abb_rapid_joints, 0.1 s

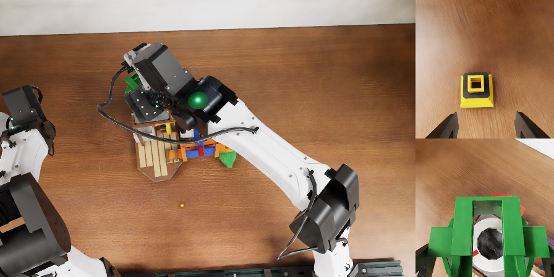R joints 46 118 115 -43 3 7, 398 145 267, 52 46 -72, 63 -77 -3, 79. L joints 22 102 63 -18 -34 -43, 355 493 115, 21 67 -71, 96 -26 4, 45. Camera 19 32 914, 37 -2 -93, -4 -100 0
T_ROB_R: MoveAbsJ [45.6,117.7,115.4,-42.8,3.2,6.5], vmax, fine, tool0;
T_ROB_R: g_MoveTo 79.3;
T_ROB_L: MoveAbsJ [21.6,102.5,63.2,-18.2,-33.6,-43.3], vmax, fine, tool0;
T_ROB_L: g_MoveTo 44.7;

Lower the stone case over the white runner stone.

T_ROB_R: MoveAbsJ [46.1,118.1,113.7,-40.4,6.2,7.0], vmax, fine, tool0;
T_ROB_R: g_MoveTo 38.7;
T_ROB_L: MoveAbsJ [22.0,104.2,63.4,-18.6,-35.2,-43.7], vmax, fine, tool0;
T_ROB_L: g_MoveTo 44.6;
